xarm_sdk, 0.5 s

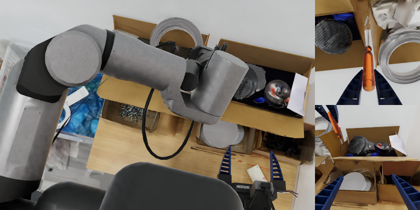R 243 -217 145, 96 13 -26, 12 -99 -5, 102. L 446 -69 241, 52 0 -85, 7 100 5, 23. Camera 120 -5 1146, 19 4 -98, 23 -97 0
right.set_servo_cartesian([243.4, -217.4, 145.1, -169.8, -74.9, -2.8])
right.set_gripper_position(850)
left.set_servo_cartesian([445.6, -68.7, 240.8, 176.9, 31.3, 174.3])
left.set_gripper_position(195)

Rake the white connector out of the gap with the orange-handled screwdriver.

left.set_servo_cartesian([444.9, -69.2, 229.4, 176.8, 31.3, 174.2])
left.set_gripper_position(0)
